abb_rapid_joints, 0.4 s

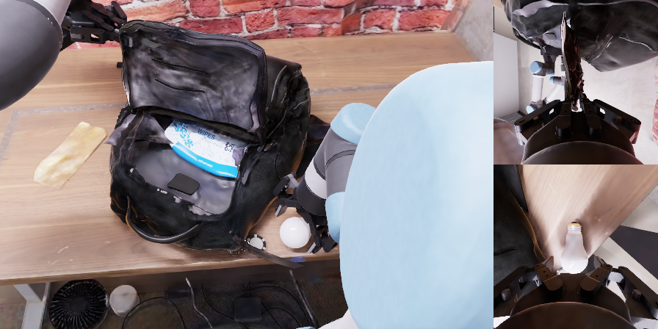R joints -192 -97 149 -143 -77 45, 327 -125 39, 6 22 -97, -83 -53 -17, 85. L joints -181 -39 41 -20 -147 -18, 622 162 286, -53 -83 -17, 85 -53 -5, 12. Camera -103 24 727, 66 -8 -75, -11 -99 1
T_ROB_R: MoveAbsJ [-191.6,-96.7,148.7,-142.7,-77.2,45.1], vmax, fine, tool0;
T_ROB_R: g_MoveTo 85.0;
T_ROB_L: MoveAbsJ [-181.2,-39.4,41.3,-19.8,-147.5,-18.2], vmax, fine, tool0;
T_ROB_L: g_MoveTo 12.3;

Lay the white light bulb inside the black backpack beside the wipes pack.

T_ROB_R: MoveAbsJ [-191.2,-94.7,149.2,-145.3,-77.2,45.5], vmax, fine, tool0;
T_ROB_R: g_MoveTo 42.8;
T_ROB_L: g_MoveTo 0.3;
